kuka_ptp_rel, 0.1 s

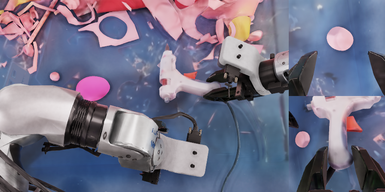R joints -56 -62 49 20 41 24 75, 261 -146 76, -11 70 -71, 87 -27 -41, 30. L joints -96 17 -83 -13 -97 73 16, 142 -52 62, -8 -22 -97, -98 18 4, 69. Camera 174 -8 714, 11 -2 -99, 2 -100 3

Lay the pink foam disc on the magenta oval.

R: PTP_REL {A1 -0.01, A2 -0.02, A3 0.04, A4 -0.04, A5 0.04, A6 -0.05, A7 -0.02}
R: GRIP(0.0)
L: PTP_REL {A1 -0.12, A2 -0.65, A3 -0.13, A4 0.44, A5 -0.52, A6 0.04, A7 0.68}
L: GRIP(70.2)
